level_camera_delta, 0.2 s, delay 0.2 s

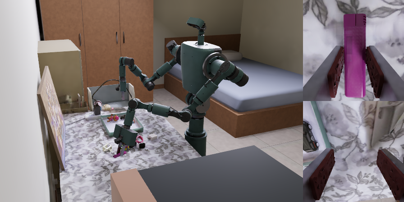R -212 737 2110, 0 100 1, -13 -1 99, 43. L -172 828 1441, -26 94 -23, -66 0 75, 21. Camera 872, 0 34 94, 100 0 0

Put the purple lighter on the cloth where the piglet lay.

R500500500500500500501 L501521501500500499483
